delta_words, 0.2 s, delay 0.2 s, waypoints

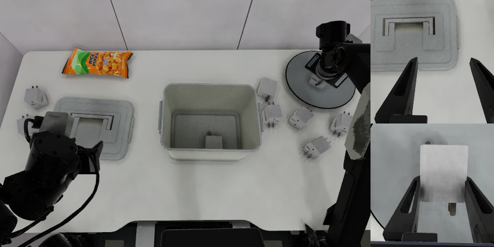R 433 616 426, 41 82 41, 71 0 -70, 47. L -221 499 160, 5 71 71, 100 0 -7, 61. Camera 673, 0 92 38, 100 0 0

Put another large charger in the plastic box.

R up 2 near 2 cw 1 close 16 L right 0 tipaway 0 open 1
